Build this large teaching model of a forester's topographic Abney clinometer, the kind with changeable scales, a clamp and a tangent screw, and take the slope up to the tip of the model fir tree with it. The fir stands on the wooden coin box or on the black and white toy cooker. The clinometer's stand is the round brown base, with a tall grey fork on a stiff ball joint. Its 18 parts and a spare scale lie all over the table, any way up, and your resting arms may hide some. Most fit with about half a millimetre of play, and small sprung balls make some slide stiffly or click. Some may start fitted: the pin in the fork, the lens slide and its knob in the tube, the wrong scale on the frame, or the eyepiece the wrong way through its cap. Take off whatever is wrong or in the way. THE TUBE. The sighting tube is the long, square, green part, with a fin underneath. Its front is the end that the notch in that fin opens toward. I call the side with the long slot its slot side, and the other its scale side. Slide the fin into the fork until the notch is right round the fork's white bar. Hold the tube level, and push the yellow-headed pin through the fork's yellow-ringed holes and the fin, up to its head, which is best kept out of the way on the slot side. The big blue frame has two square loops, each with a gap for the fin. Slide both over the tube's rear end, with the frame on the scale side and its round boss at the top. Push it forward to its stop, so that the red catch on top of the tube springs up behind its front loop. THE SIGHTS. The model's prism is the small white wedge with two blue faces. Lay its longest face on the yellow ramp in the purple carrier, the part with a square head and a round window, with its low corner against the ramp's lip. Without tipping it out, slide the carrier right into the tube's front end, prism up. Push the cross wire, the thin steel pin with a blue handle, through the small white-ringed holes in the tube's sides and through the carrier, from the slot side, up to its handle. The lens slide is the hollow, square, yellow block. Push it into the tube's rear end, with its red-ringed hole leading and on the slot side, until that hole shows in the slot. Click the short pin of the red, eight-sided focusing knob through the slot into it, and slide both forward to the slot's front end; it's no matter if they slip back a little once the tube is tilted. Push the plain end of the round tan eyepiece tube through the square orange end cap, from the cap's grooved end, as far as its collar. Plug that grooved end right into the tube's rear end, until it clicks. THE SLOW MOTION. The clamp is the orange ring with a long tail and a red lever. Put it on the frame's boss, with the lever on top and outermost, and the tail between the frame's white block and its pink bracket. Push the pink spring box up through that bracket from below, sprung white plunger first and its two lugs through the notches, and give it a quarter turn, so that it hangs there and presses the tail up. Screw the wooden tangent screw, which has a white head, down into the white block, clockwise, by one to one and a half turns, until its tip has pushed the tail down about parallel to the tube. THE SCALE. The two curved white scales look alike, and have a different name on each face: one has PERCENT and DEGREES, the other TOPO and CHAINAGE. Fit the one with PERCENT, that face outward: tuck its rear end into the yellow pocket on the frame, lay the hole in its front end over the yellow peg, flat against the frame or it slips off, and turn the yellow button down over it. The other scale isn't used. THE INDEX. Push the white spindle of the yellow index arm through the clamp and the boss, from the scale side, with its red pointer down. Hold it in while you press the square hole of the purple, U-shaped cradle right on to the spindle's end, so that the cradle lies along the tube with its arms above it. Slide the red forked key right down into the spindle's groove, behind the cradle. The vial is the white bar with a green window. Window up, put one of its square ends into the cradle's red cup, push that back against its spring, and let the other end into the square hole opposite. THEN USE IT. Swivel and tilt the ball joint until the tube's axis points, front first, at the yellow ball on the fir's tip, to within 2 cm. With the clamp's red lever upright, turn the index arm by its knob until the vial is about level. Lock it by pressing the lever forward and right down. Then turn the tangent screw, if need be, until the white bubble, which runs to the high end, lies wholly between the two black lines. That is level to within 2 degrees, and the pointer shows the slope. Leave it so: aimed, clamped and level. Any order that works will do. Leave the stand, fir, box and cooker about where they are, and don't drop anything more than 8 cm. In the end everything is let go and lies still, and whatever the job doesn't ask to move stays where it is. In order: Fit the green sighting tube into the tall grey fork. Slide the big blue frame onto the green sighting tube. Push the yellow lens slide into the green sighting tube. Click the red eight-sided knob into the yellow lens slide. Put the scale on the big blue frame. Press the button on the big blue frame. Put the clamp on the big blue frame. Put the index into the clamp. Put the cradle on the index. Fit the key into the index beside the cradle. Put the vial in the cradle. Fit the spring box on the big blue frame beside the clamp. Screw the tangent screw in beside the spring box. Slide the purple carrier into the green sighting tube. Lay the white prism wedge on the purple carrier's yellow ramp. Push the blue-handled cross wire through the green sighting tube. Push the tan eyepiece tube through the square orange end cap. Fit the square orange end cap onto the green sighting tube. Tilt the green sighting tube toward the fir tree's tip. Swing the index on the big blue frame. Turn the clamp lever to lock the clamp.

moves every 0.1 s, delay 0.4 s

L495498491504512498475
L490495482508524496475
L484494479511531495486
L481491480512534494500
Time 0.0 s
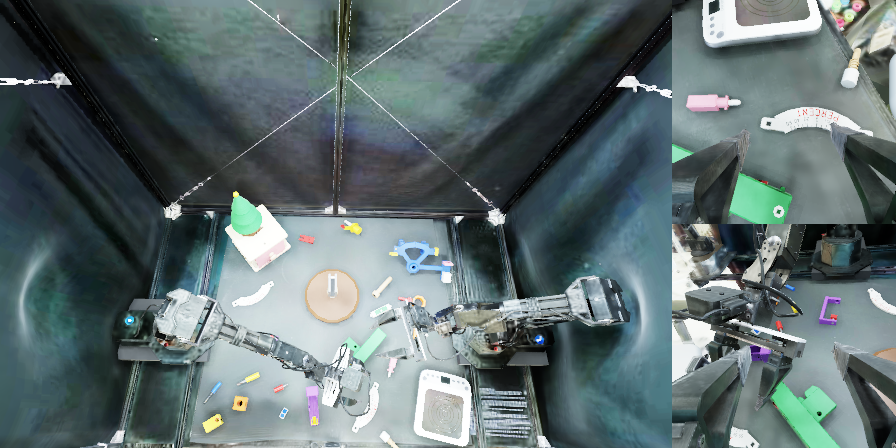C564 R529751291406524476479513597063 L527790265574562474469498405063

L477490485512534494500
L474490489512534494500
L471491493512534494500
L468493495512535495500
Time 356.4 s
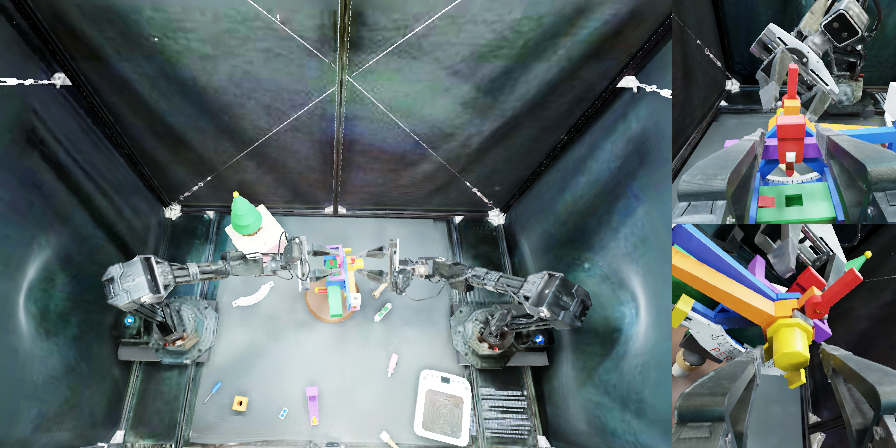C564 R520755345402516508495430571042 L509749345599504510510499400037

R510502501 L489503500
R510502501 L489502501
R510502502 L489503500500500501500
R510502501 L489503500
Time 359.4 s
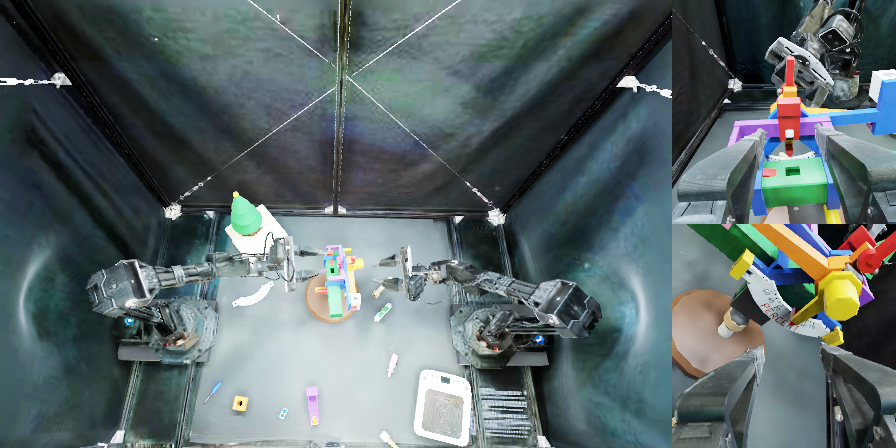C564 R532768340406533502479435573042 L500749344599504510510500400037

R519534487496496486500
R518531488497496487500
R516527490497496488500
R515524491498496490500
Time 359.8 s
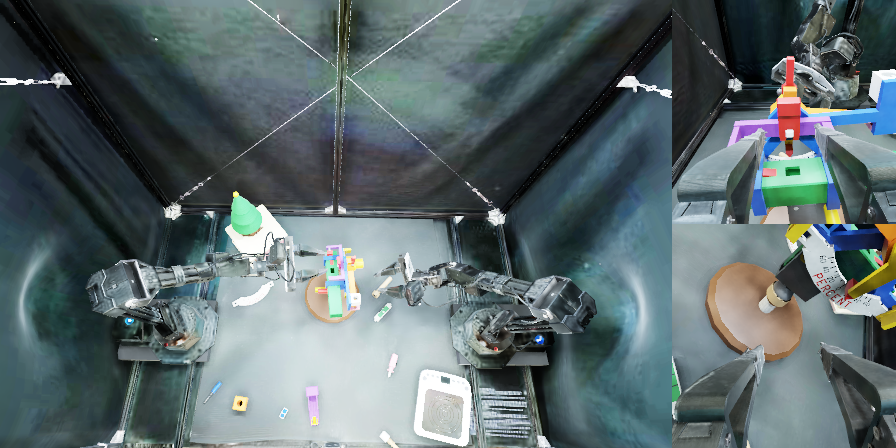C564 R537779337412547496466442574042 L500749344599504510510500400037

R514520492498497492500
R512517493498498493500
R508511496499499495500
R507509496499499496500
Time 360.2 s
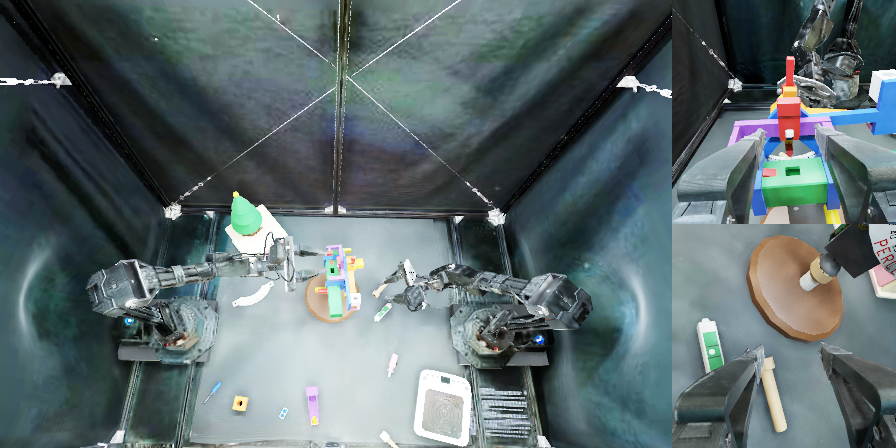C564 R542789333420559490455450574042 L500749344599504510510500400037

R507509496499499496500
R508509495499499496500
R508509496499499496500
R507508496499499496500
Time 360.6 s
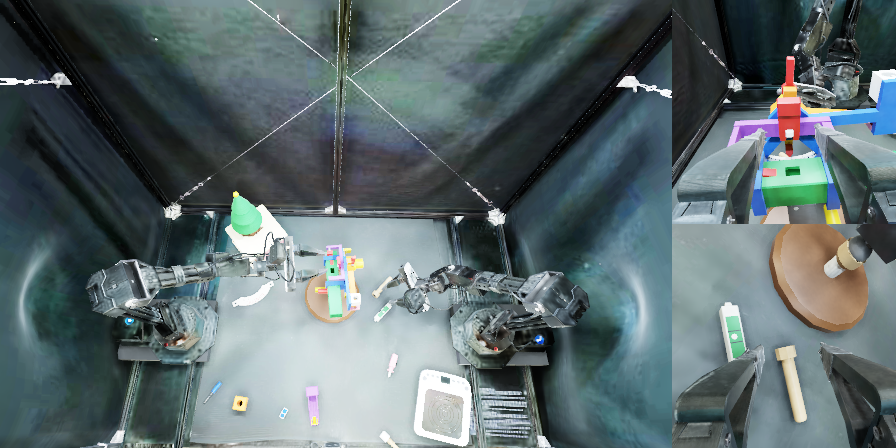C564 R545793332423563488450454574042 L500749344599504510510500400037

R507508497499499496500
R506506497
R504504498
R503502498
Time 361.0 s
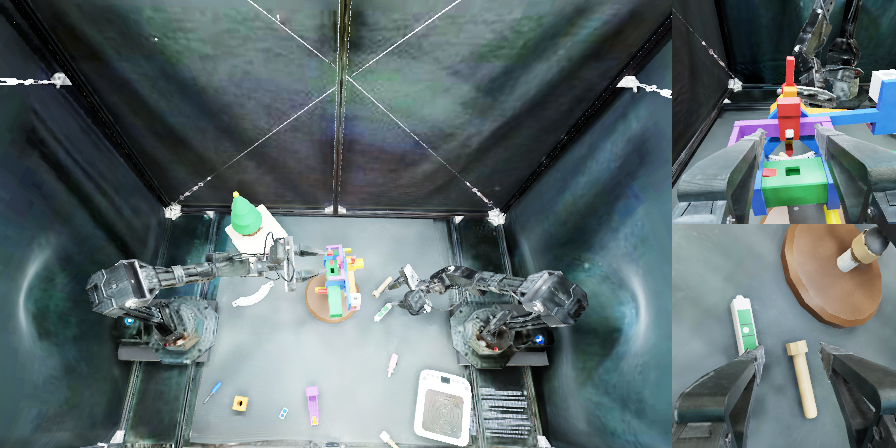C564 R547795331426566486448457574042 L500749344599504510510500400037

R502502499
R502502499
R502502499
R501501499
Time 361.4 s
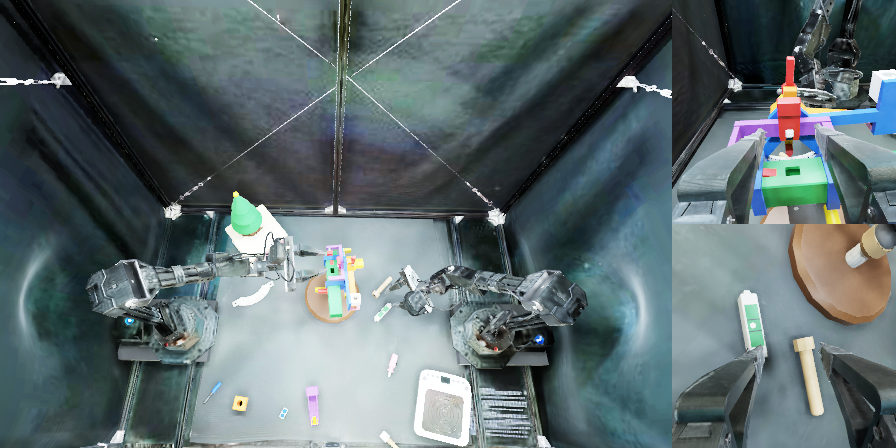C564 R548796330427567485447458573042 L500749344599504510510500400037

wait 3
R495500512506502500493
R490500525511505500493
R486497535515508499500
R482494540516510499500
R485494530512507500500
R487493531512508498500
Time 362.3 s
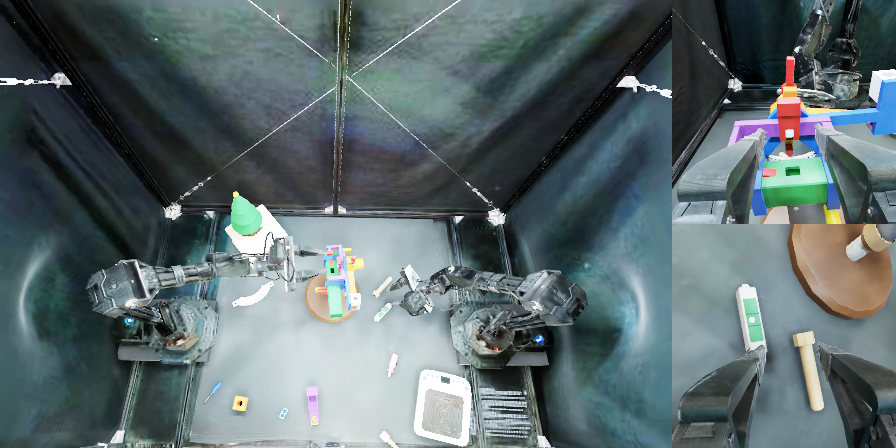C564 R548798334428569491448455573036 L500749344599504510510500400037

R487493536514510496500
R488493539516511493500
R490493537514512491500
R494495528511512488500
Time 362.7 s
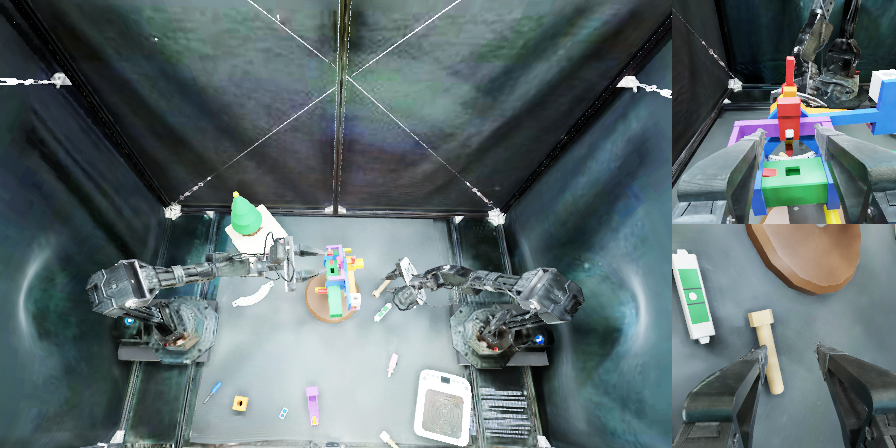C564 R544797345430571510454445570036 L500749344599504510510500400037

R497497522508512486500
R500500510504509484500
R502502502501507482500
R503504489496506482500
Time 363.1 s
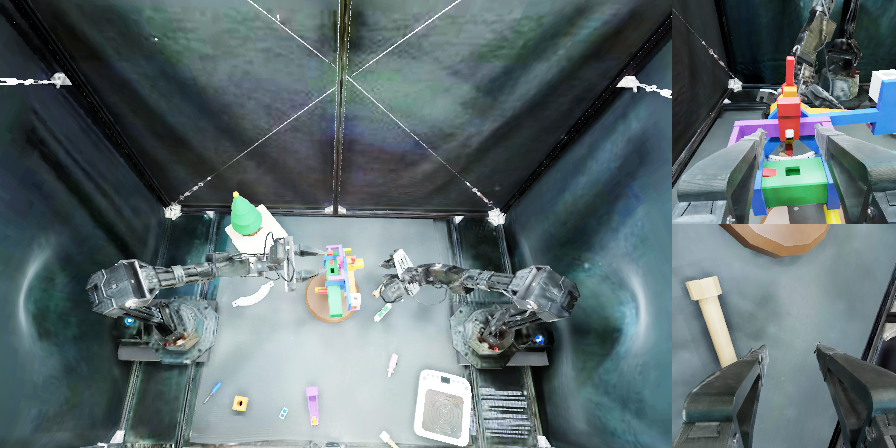C564 R543797357443576531456439566036 L500749344599504510510500400037

R502503480493504483500
R501502472490500484500
R500501467488499485500
R498500462486497486500
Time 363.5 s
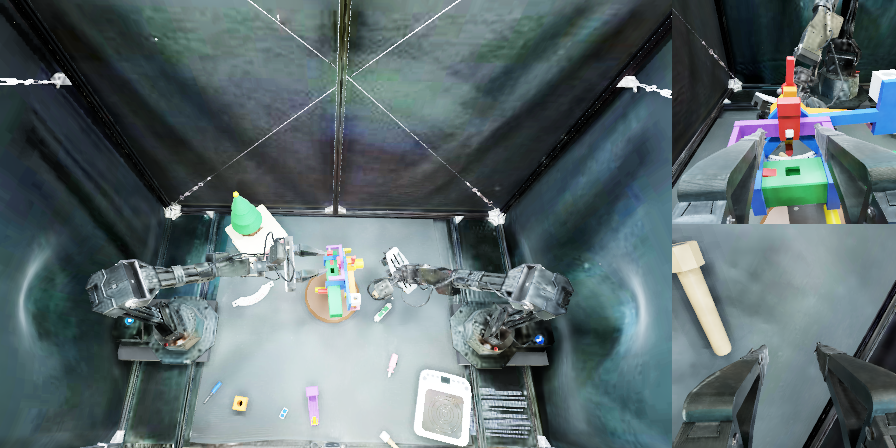C564 R546800358465586538449449569036 L500749344599504510510500400037

R497498461486495488500
R496496473490496493500
R495495477492497496500
R495495479493496496500
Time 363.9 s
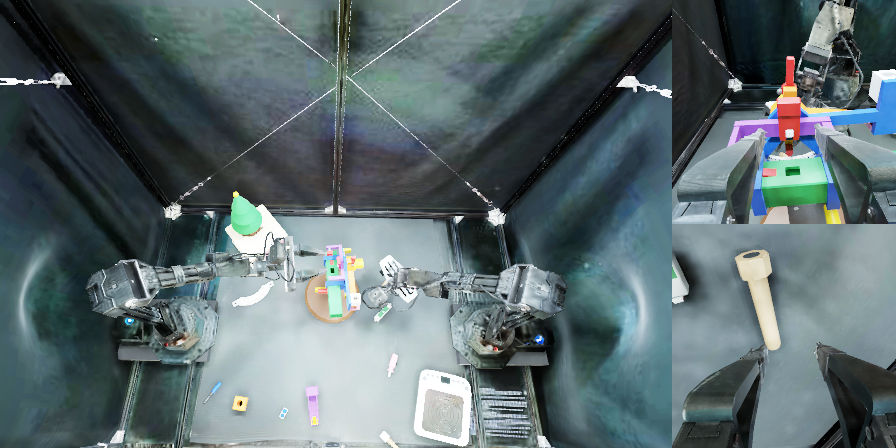C564 R549803347485596525439471574036 L500749344599504510510500400037

R494494479493495497500
R493493482494495497500
R493494489496497499500
R493494491497497500500
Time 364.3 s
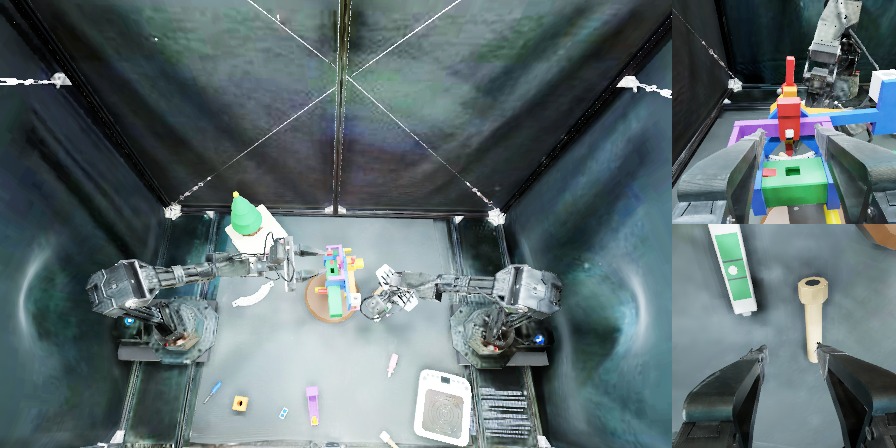C564 R550803337495599512435487575036 L500749344599504510510500400037

R493494492497497500500
R493494491497496500500
R493493491498496500500
R493493491498496500500
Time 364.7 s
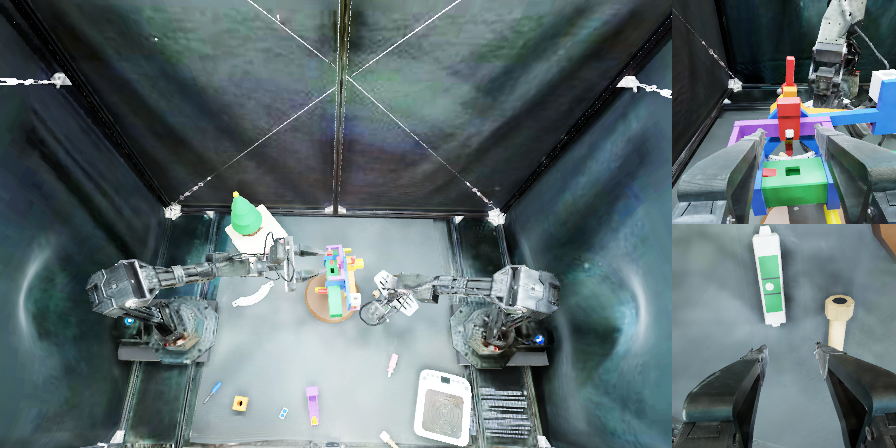C564 R550803332499600506432495574036 L500749344599504510510500400037

R492493491497497500500
R493495494498497501500
R493495497
R492494499500498502500
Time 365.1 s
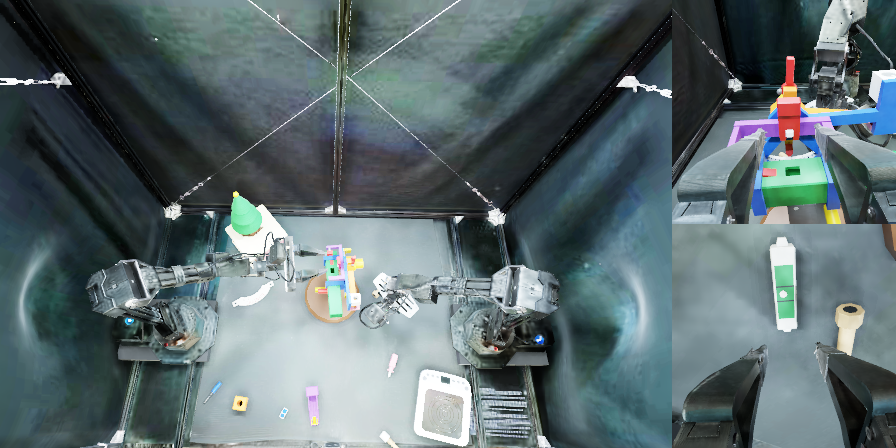C564 R551803329501600502431499572036 L500749344599504510510500400037

R493495499
R493494499501498502500
R495496500
R497497500
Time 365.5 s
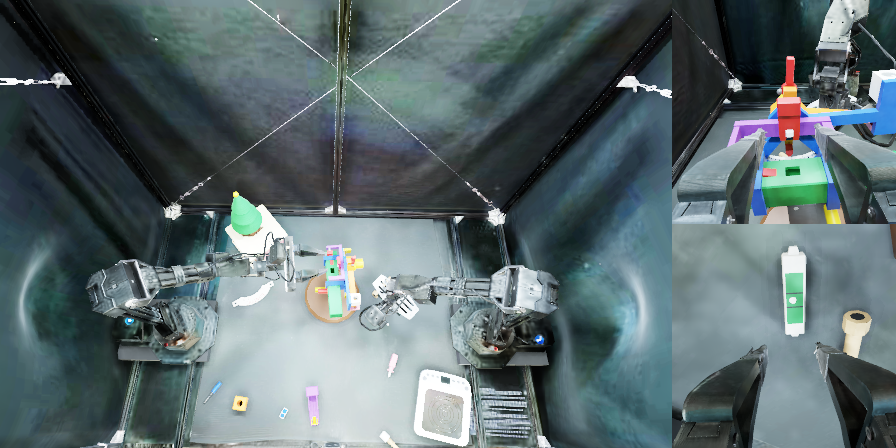C564 R551803327502600500430501572036 L500749344599504510510500400037

R497497501
R499498501
hold
hold
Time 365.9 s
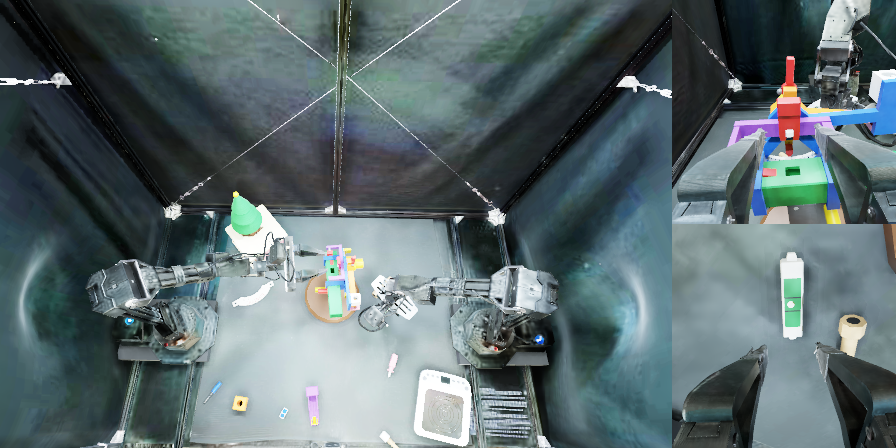C564 R549802327501600500429501571036 L500749344599504510510500400037

hold
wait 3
R500509500
R499516500499499500500
R500519499
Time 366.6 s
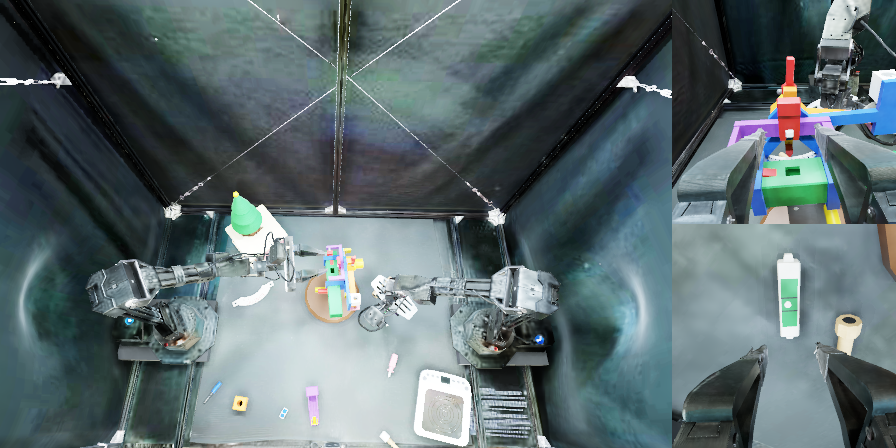C564 R549801327500600501429500570036 L500749344599504510510500400037

R504520499
R506519498
R506517498
R506515498
R507513498
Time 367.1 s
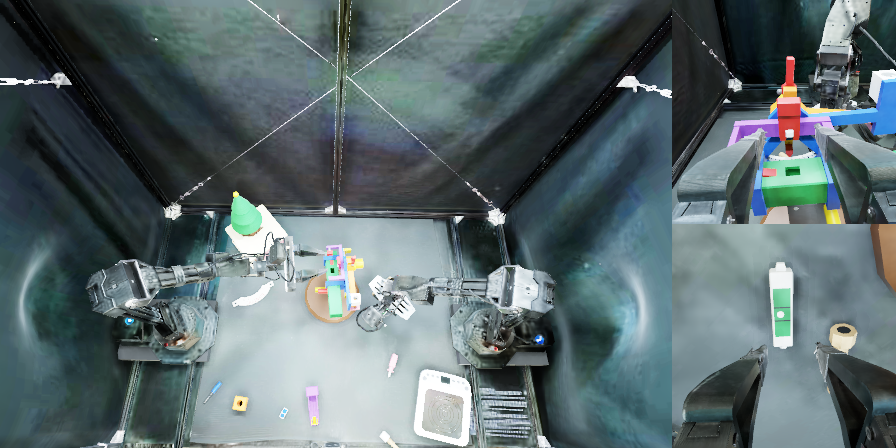C564 R547805328498600501428498570036 L500749344599504510510500400037

R507513498
R506514498
R506513498
R506510498
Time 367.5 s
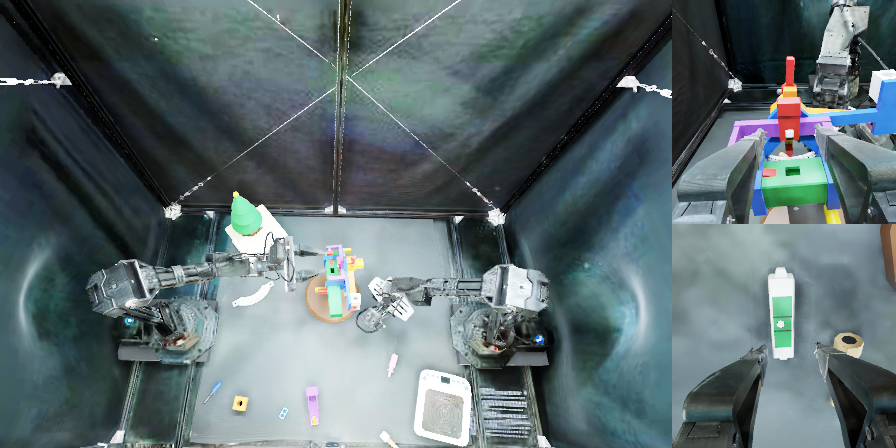C564 R547808328498600501428498570036 L500749344599504510510500400037

R507508498
R507507498
R507506498
R505504498499500498492
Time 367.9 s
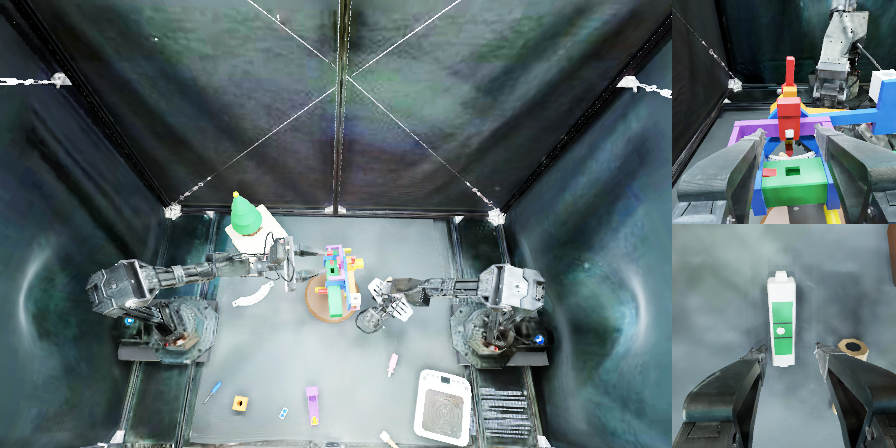C564 R547810328498600501428498570036 L500749344599504510510500400037

R503503500500500499492
R502501500
hold
hold
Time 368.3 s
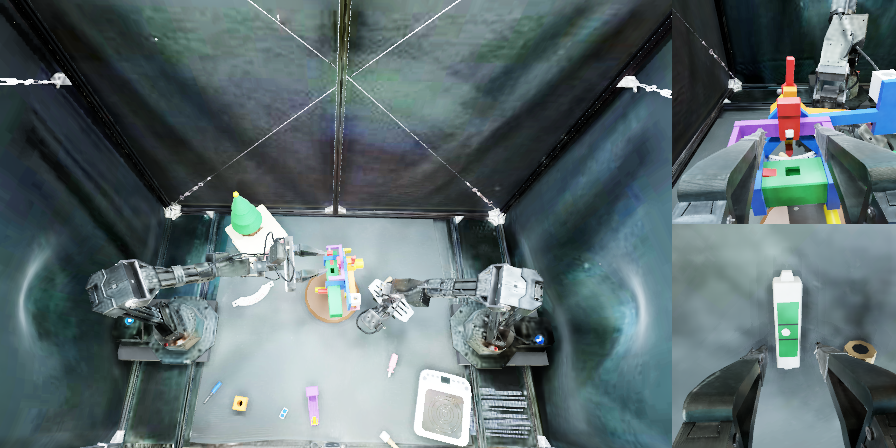C564 R548811327499600500428500570032 L500749344599504510510500400037

hold
R500500500500500500487
R499500501500500500487
R499500500500500500493
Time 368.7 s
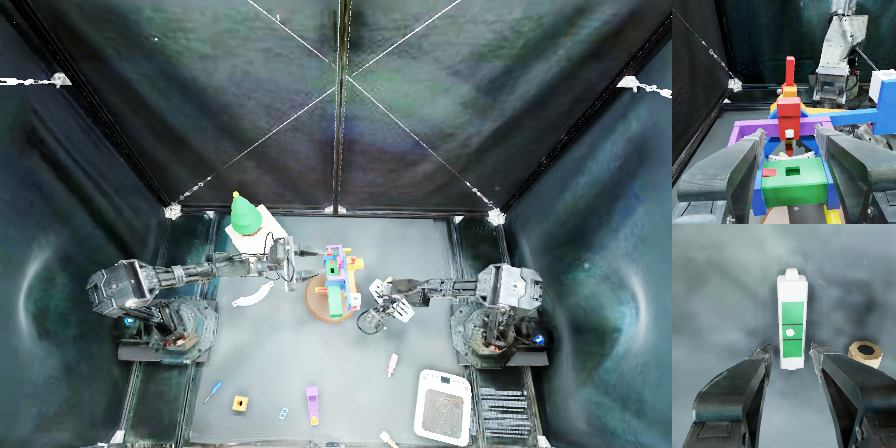C564 R549812327500600500428500570029 L500749344599504510510500400037

hold
hold
hold
R500500500500500500483
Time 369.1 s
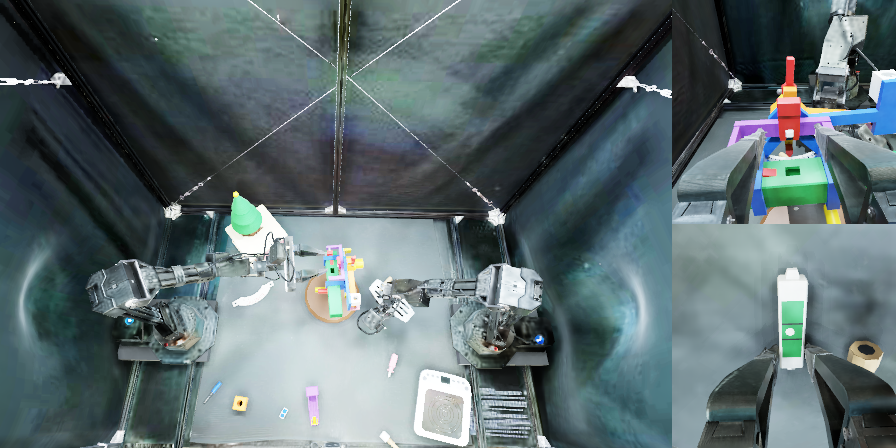C564 R549812327500600500428500569018 L500749344599504510510500400037

R500500500500500500483
R500500500500500500484
R500500500500500500484
R500500500500500500484
hold
